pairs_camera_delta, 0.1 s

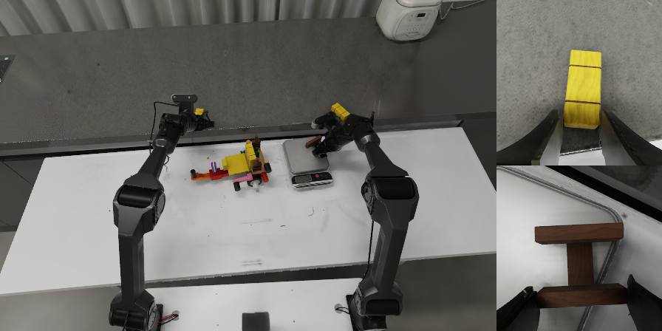R 264 -57 1058, -20 26 95, 84 -46 30, 66. L -184 -150 1055, 8 -17 98, 99 7 -7, 28. Camera 933, -2 -53 -85

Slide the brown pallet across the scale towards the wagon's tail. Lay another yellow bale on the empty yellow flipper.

R: position x=-12 y=-8 z=-20 rotation rx=+0.6 ry=+2.5 rz=+3.0 grip=-10 | L: position x=+27 y=+3 z=-39 rotation rx=-0.3 ry=-0.3 rz=-2.2 grip=-5
